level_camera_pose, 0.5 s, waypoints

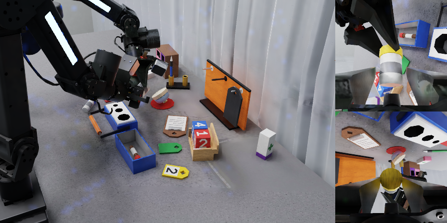R -95 470 847, 39 53 75, -87 -5 49, 38. L -77 465 883, 21 52 -83, -36 83 43, 48. Camera 611, 0 53 85, 100 0 0
R476618462539553575413495549038 L481616471521552417464583543048

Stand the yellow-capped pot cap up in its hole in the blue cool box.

R476617462540554574414494550028 L480615474521553418463582543049
